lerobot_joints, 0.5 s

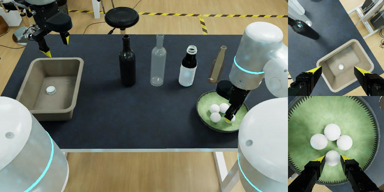R joints -108 81 -32 114 -85 35 67, 588 -334 34, -1 0 -100, 76 -65 -1, 39. L joints 84 76 -17 102 95 -21 7, 735 312 252, 0 0 -100, -86 51 0, 81. Camera 44 17 789, 66 -2 -75, -1 -100 1
{"right_j1.pos": -108.1, "right_j2.pos": 81.2, "right_j3.pos": -31.6, "right_j4.pos": 114.1, "right_j5.pos": -85.1, "right_j6.pos": 35.0, "right_j7.pos": 66.5, "right_grip.pos": 48, "left_j1.pos": 83.6, "left_j2.pos": 75.9, "left_j3.pos": -17.5, "left_j4.pos": 102.4, "left_j5.pos": 95.4, "left_j6.pos": -21.5, "left_j7.pos": 6.9, "left_grip.pos": 99}

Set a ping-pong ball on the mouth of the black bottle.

{"right_j1.pos": -110.4, "right_j2.pos": 82.8, "right_j3.pos": -29.5, "right_j4.pos": 115.6, "right_j5.pos": -82.6, "right_j6.pos": 33.7, "right_j7.pos": 65.3, "right_grip.pos": 40, "left_j1.pos": 83.6, "left_j2.pos": 75.9, "left_j3.pos": -17.5, "left_j4.pos": 102.4, "left_j5.pos": 95.4, "left_j6.pos": -21.5, "left_j7.pos": 6.9, "left_grip.pos": 100}
